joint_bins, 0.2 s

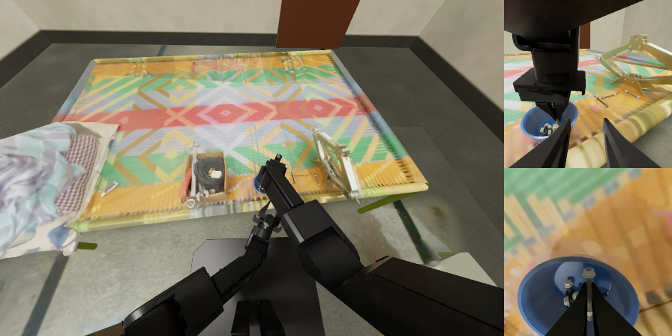R joints -15 -7 22 -63 -17 -44 65, 506 -71 33, 11 4 -99, -40 -91 -8, 4. L joints -5 -1 -57 65 13 28 33, 391 -82 100, 90 -45 0, -45 -90 0, 34. Torso joints 120. Base. Camera 216 25 699, 48 -4 -87, -3 -100 3

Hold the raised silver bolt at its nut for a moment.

128 128 128 128 128 128 128 0 128 128 128 128 128 128 128 90 128 128 128 128
